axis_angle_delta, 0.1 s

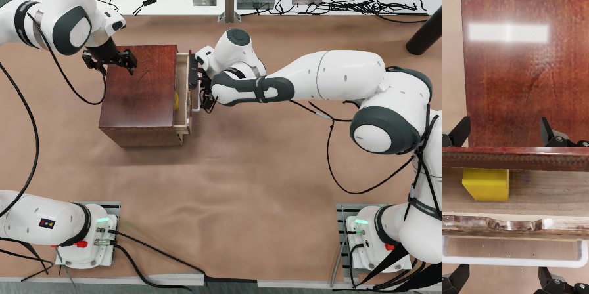R 477 110 124, 0 37 -93, 100 3 1, 88. L 469 374 295, 0 1 -100, 2 -100 -1, 88. Camera -48 17 1042, 33 2 -95, 1 -100 -2

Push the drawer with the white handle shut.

right position: -0.1 2.9 0.2; rotation: -0.35 0.53 -0.77 1.0
left gripper: 8.8
